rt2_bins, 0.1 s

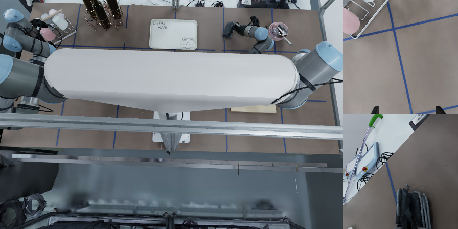R 756 -467 62, 64 37 -67, -30 -68 -67, 9. L 405 798 270, -2 2 -100, -22 -98 -1, 88. Camera -272 -8 1422, 23 1 -97, 2 -100 0

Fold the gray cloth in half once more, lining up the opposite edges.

0 128 127 127 128 128 128 255 128 128 128 128 128 128 0
